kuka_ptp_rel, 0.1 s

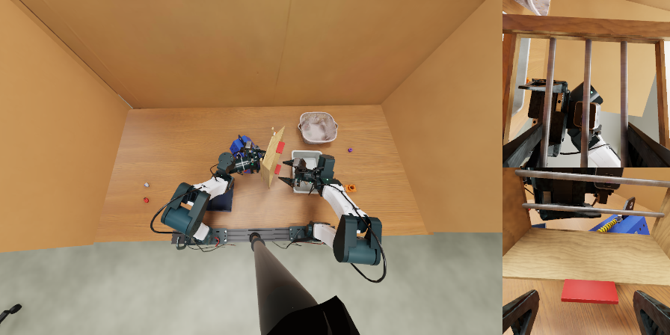R joints -5 78 31 -2 -70 -45, 277 -118 151, 33 91 -27, 94 -35 -4, 79. L joints -26 98 38 64 52 -102, 313 -46 219, 22 -97 4, 16 8 98, 59. Camera 19 35 896, 35 -1 -94, -2 -100 0

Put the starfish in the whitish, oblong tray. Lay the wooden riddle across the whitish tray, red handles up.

R: PTP_REL {A1 0.93, A2 0.17, A3 -0.29, A4 1.79, A5 0.80, A6 1.55}
R: GRIP(79.9)
L: GRIP(18.2)
